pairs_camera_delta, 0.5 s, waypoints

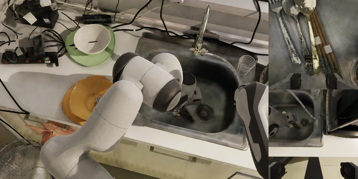R 403 59 956, 0 39 92, 97 24 -10, 78. L 213 84 1475, -1 46 89, 99 -12 7, 34. Camera 1415, 0 -46 -89

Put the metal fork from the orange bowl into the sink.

R: grip=+1 | L: position x=+0 y=+12 z=+20 rotation rx=-0.1 ry=+0.7 rz=+0.1 grip=+1
